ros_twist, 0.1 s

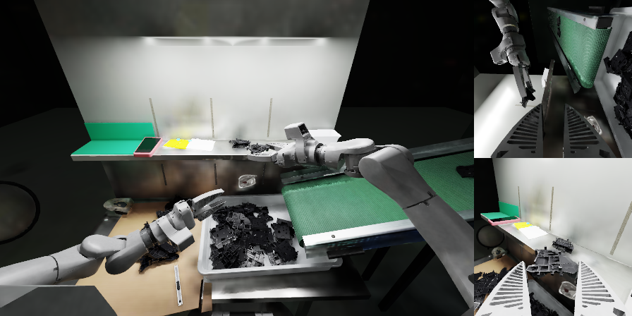R 409 -68 414, 70 63 -33, 69 -72 8, 96. L 286 78 291, 58 -81 10, 4 -9 -99, 39. Base. Camera -233 23 759, 86 -1 -51, 0 -100 0

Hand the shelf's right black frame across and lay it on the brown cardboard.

right_twist: {linear: {x: -0.111, y: 0.061, z: -0.053}, angular: {x: -0.07, y: 0.01, z: 0.45}}
right_gripper: {position: 0.089}
left_twist: {linear: {x: 0.000, y: 0.000, z: 0.000}, angular: {x: 0.00, y: 0.00, z: 0.00}}
left_gripper: {position: 0.041}
cmd_vel: {linear: {x: 0.000, y: 0.000}, angular: {z: 0.00}}
